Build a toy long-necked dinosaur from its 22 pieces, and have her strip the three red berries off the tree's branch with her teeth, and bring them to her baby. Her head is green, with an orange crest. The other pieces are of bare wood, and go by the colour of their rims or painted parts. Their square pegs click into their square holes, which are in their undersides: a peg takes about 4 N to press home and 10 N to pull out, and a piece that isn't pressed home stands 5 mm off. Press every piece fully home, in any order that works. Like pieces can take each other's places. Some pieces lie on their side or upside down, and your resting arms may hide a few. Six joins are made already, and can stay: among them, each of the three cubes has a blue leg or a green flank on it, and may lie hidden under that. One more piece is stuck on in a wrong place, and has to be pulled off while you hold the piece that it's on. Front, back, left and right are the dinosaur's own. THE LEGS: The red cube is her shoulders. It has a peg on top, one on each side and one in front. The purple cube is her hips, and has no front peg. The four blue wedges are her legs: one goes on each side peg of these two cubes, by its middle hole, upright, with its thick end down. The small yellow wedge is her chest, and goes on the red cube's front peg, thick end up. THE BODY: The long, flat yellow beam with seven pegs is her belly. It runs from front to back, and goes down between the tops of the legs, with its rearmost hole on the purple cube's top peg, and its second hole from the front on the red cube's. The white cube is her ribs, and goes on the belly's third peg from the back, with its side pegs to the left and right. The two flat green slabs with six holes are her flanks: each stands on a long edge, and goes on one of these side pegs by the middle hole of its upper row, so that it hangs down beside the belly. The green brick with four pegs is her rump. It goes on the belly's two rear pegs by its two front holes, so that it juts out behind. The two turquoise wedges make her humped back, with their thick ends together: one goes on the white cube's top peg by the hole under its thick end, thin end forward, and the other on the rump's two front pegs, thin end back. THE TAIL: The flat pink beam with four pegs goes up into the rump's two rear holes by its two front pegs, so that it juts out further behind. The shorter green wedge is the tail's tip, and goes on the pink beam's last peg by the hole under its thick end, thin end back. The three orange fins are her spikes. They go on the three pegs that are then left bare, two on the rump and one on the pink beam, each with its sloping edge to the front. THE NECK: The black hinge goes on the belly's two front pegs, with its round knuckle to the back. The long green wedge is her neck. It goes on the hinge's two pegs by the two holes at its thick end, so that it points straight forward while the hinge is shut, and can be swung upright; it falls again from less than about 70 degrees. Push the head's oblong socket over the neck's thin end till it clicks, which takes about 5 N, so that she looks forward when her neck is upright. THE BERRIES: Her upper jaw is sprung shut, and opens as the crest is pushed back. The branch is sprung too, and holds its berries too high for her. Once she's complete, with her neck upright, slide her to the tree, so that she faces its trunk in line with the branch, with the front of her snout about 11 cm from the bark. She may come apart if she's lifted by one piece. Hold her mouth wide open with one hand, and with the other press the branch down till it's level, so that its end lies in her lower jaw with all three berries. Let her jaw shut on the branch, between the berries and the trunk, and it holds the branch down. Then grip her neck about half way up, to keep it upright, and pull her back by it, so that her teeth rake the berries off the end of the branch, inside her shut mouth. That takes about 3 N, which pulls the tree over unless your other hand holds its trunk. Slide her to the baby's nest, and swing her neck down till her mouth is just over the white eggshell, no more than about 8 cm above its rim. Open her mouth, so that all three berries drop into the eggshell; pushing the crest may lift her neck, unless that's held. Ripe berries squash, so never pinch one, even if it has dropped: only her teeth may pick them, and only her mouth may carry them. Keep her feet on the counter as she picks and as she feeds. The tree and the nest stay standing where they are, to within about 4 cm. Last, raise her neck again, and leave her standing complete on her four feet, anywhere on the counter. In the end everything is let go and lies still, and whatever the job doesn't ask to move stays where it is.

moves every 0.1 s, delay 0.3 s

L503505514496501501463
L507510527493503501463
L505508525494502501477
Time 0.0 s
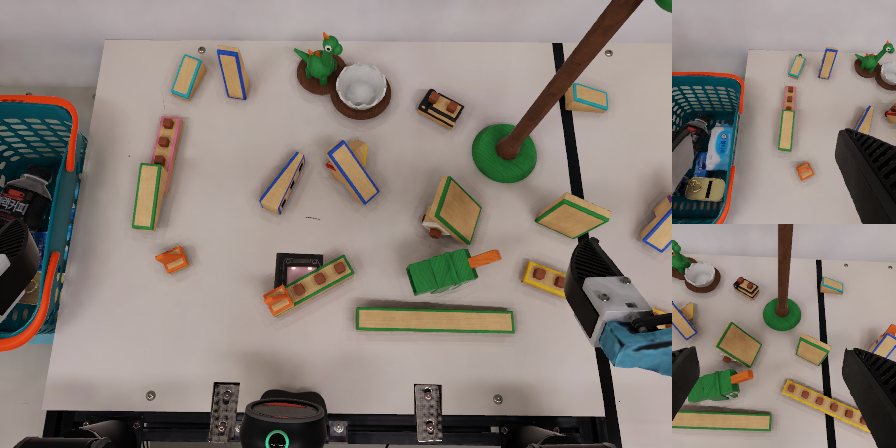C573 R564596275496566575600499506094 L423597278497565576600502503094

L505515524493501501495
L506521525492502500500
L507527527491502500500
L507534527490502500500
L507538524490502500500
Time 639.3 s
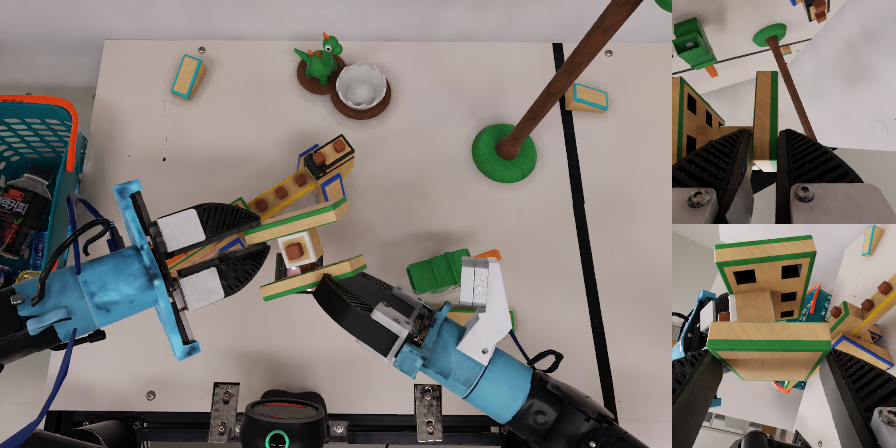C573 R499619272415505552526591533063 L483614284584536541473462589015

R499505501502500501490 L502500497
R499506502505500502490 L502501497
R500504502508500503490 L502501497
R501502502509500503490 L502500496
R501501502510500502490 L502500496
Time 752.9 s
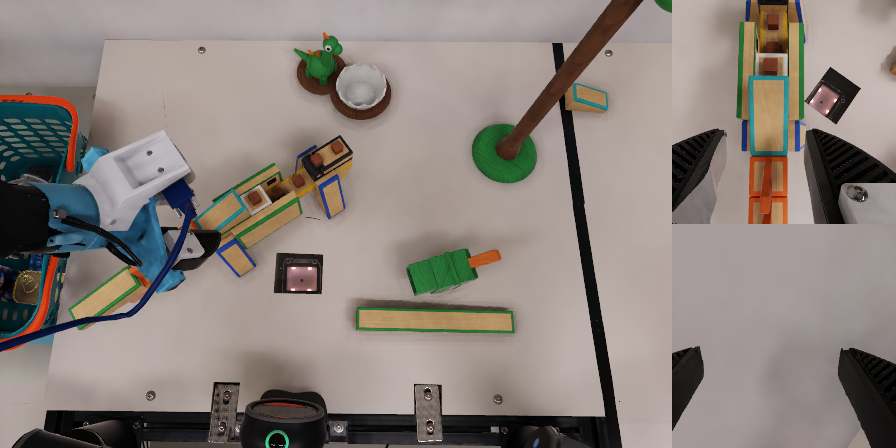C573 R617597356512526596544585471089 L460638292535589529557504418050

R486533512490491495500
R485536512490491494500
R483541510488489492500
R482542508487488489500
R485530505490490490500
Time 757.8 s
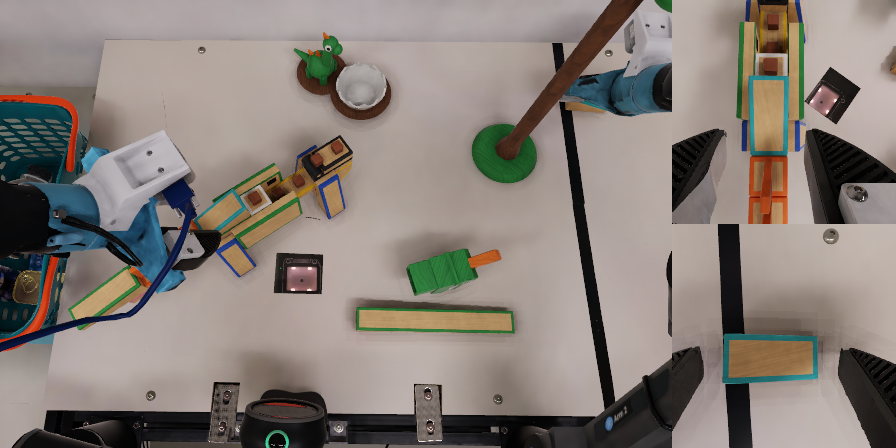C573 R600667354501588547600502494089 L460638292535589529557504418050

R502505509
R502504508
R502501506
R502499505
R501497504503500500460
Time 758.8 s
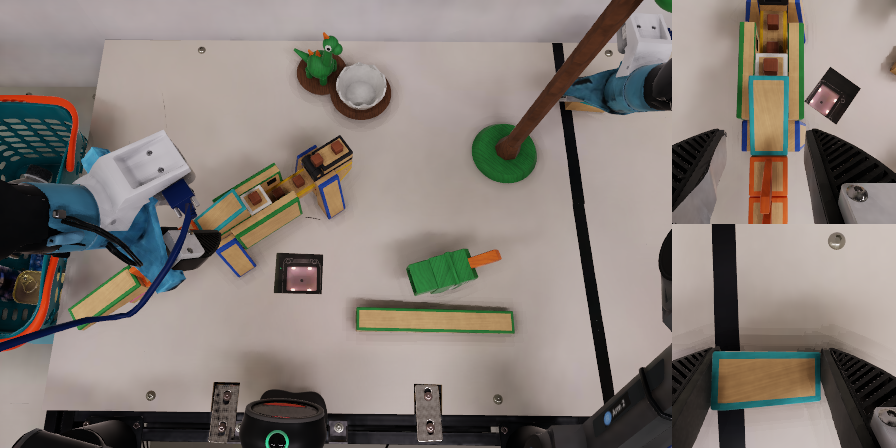C573 R601670357501588548600501496063 L460638292535589529557504418050

R502498502
R502498502
R501498502
R502498502
R502498502
R501498502
R501498502
R502498502
R502498502
R501498502
R502498502
R502498502
R502498502
R501486502
R501475501
R510463491505501499490
R518453480509501498490
R526447469512501496490
R531446464514502495490
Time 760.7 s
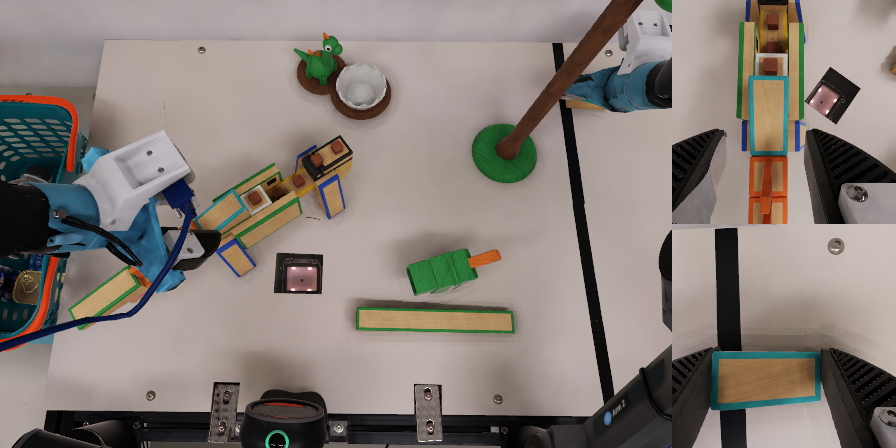C573 R600667357501587549600501496063 L460638292535589529557504418050

R528446462514502493490
R525446461514502492490
R517446458514501492490
R512447455513501492490
R501456458511501493490
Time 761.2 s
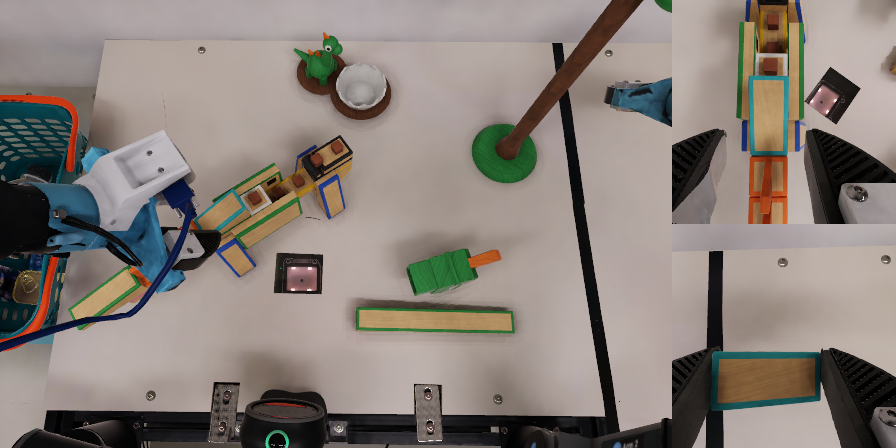C573 R610646342507578562600495495063 L460638292535589529557504418050

R493465462509501494490
R488472465507501496490
R480482469505501498490
R473489473504500500490
R467494475503500502490
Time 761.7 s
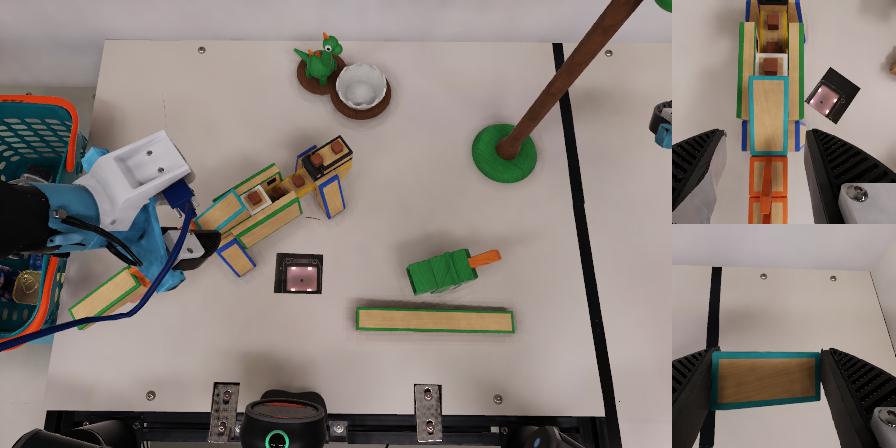C573 R610630324513569571599487495063 L460638292535589529557504418050

R477496484
R476500488501501503490
R470505489499500504490
R463509488498500505490
R474506491499500503490
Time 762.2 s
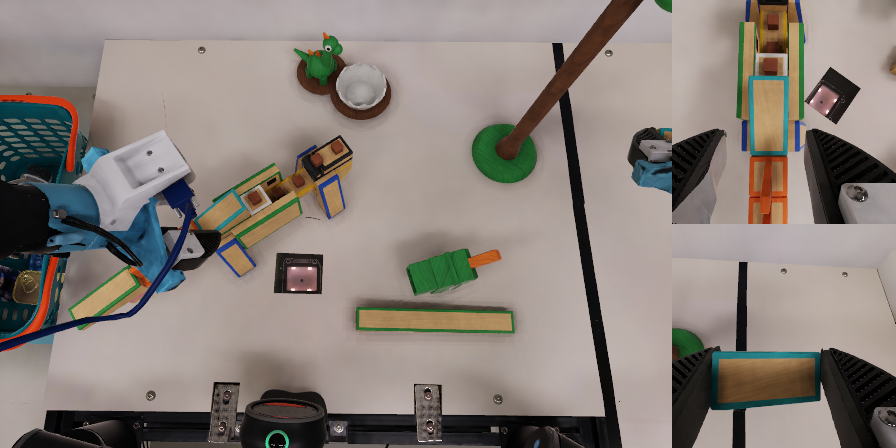C573 R598628315511567573599488496063 L460638292535589529557504418050

R475509493499501503490
R471511494499500504490
R465514494498500505490
R475509495499501504490
R475510497499501503490
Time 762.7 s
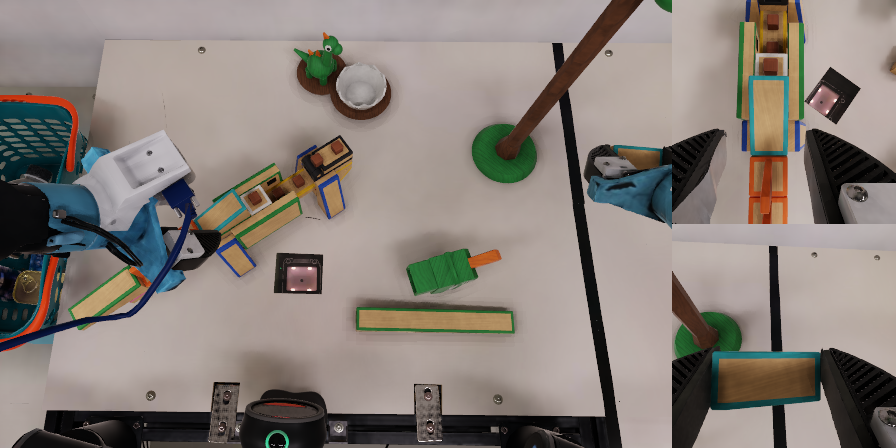C573 R585632312506571570600493499063 L460638292535589529557504418050

R472512498498501503490
R466516498497500504490
R477512498498501503490
R477515499497501503490
R472519500496500503490
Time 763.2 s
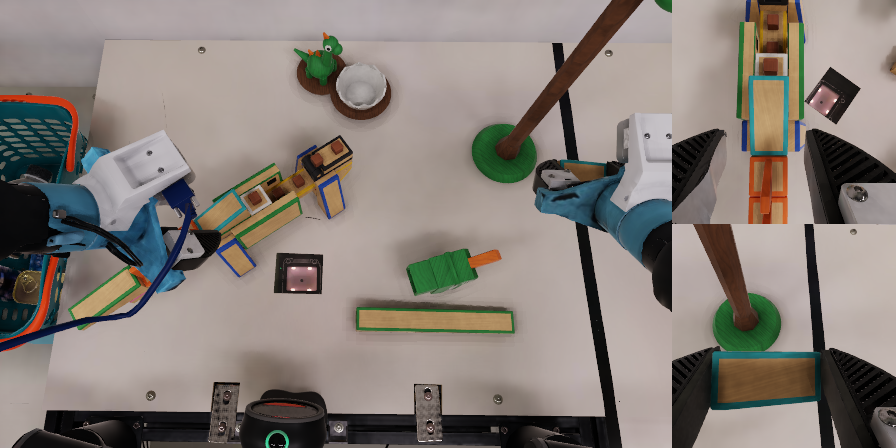C573 R572638310501575566600498501063 L460638292535589529557504418050

R466524501495500503490
R476518500496500502490
R476518501496501502490
R472520501496500501490
R466524502495500502490
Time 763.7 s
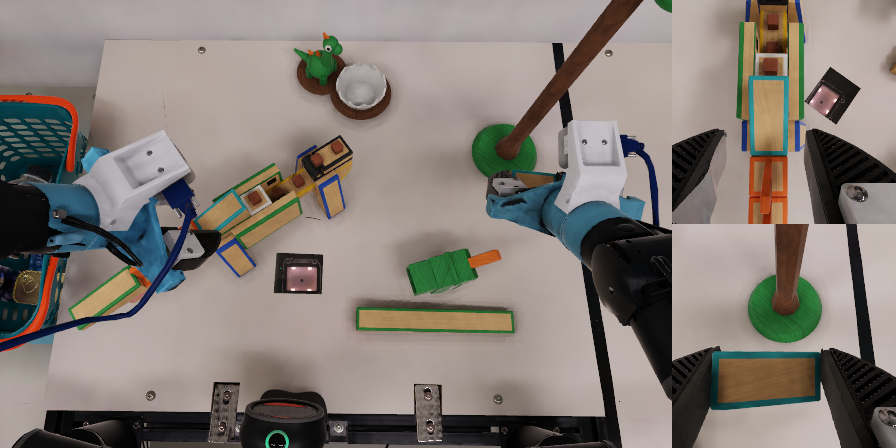C573 R560645309498579561600501502063 L460638292535589529557504418050

R476517502496500501490
R476517503496501501490
R472518504496500501490
R469521503495501501490
R476517502496501500490
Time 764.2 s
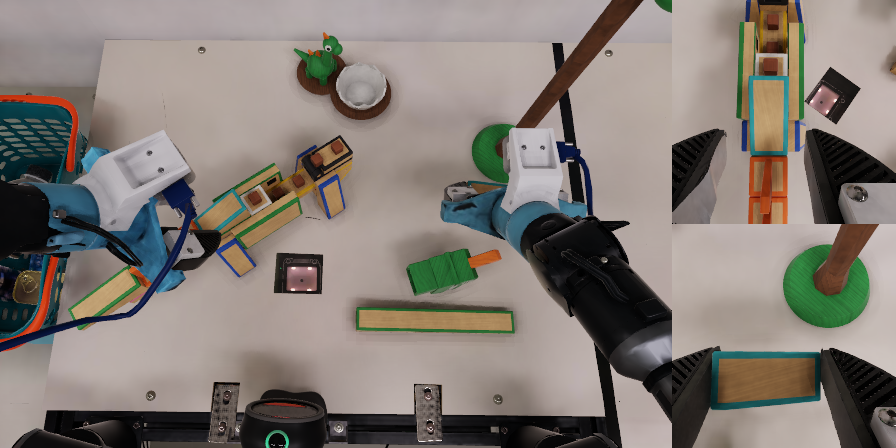C573 R549653309497583555600501503063 L460638292535589529557504418050

R482515502497501500490
R487514502
R489514501497501499490
R490512502
R491509502
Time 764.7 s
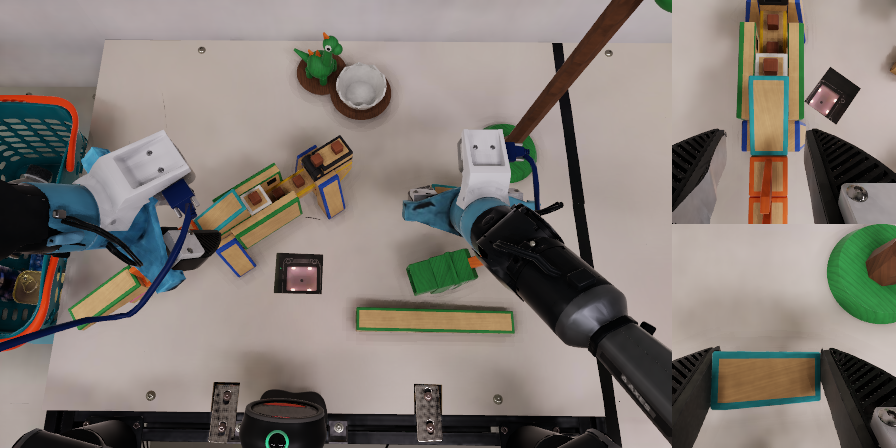C573 R539661309497586550600502504063 L460638292535589529557504418050

R493508502499500500490
R493506502
R492506502
R492506503499500501490
R493505503
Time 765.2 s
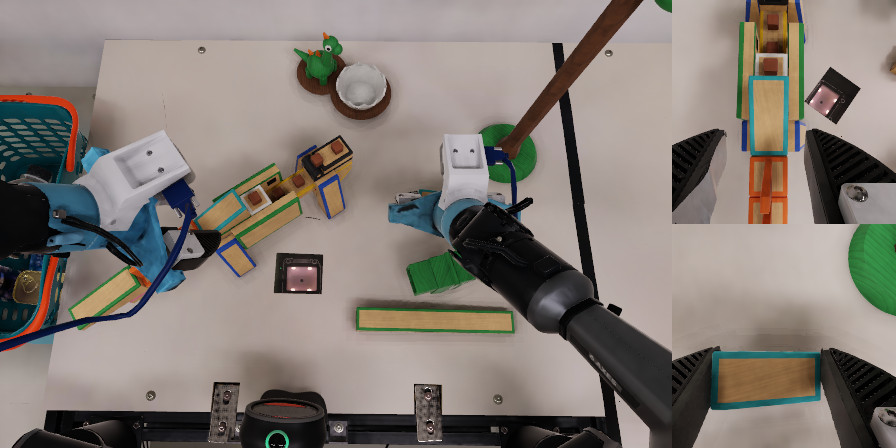C573 R536665309498588548600500504063 L460638292535589529557504418050

R495503503
R496501501
R497500501
R497500501
R497500501
